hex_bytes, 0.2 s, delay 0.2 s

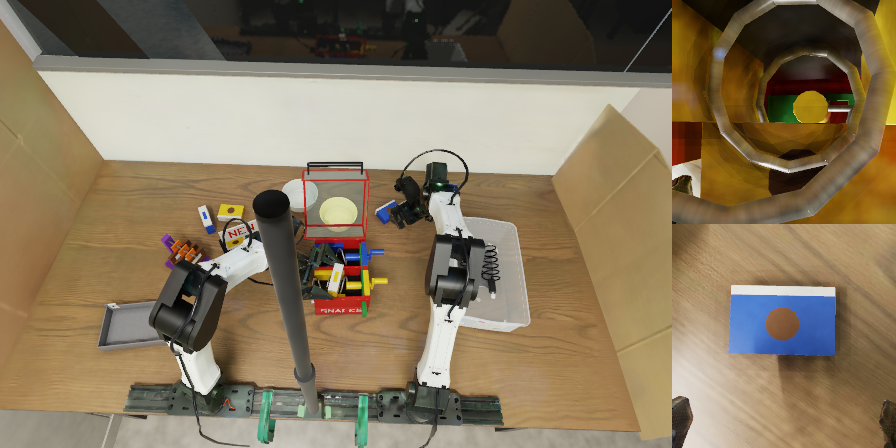R 226 929 640, -28 87 40, 82 1 57, 91. L 12 877 388, 86 47 -21, 23 2 97, 92. Camera 1008, 2 84 54, 100 -2 0

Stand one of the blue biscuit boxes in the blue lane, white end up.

80080080080080080000F7FB8076CA80982081E012
